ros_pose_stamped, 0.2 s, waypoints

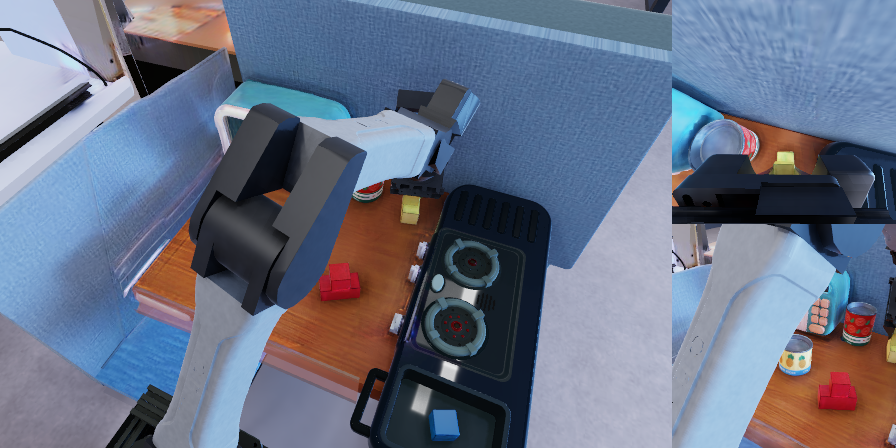R 519 -96 48, 64 16 -75, 24 -97 0, 25. Camera 11 -168 592, 57 24 -79, 39 -92 0
pose: {position: {x: 0.5192, y: -0.0965, z: 0.0480}, orientation: {x: -0.929, y: -0.112, z: -0.349, w: 0.043}}
gripper: {position: 0.0251}

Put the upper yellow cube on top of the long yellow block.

pose: {position: {x: 0.5205, y: -0.0970, z: 0.0460}, orientation: {x: -0.927, y: -0.113, z: -0.355, w: 0.040}}
gripper: {position: 0.0150}
